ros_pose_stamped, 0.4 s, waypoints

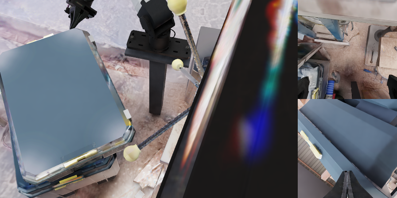R -61 -562 442, 93 -17 -34, -12 73 -67, 0. L 278 273 782, 47 1 -88, -2 -100 -2, 90. Camera 516 -141 1128, -45 -11 -89, -23 97 0
right_pose: {position: {x: -0.0606, y: -0.5622, z: 0.4418}, orientation: {x: -0.250, y: 0.779, z: -0.269, w: 0.508}}
right_gripper: {position: 0.0000}
left_pose: {position: {x: 0.2780, y: 0.2735, z: 0.7820}, orientation: {x: -0.970, y: 0.012, z: -0.243, w: 0.007}}
left_gripper: {position: 0.0896}

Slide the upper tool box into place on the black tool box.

right_pose: {position: {x: -0.0412, y: -0.5205, z: 0.5141}, orientation: {x: -0.414, y: 0.815, z: -0.179, w: 0.364}}
